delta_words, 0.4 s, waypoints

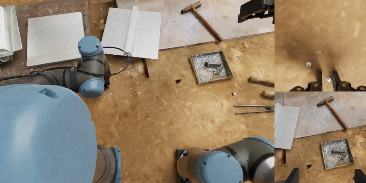R 314 319 323, 0 88 48, 100 1 -2, 87. L -144 743 315, 0 100 -1, 13 1 99, 19. Camera 758, 1 94 35, 100 -1 0

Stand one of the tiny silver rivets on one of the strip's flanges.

L up 1 away 1 tipaway 0 close 19
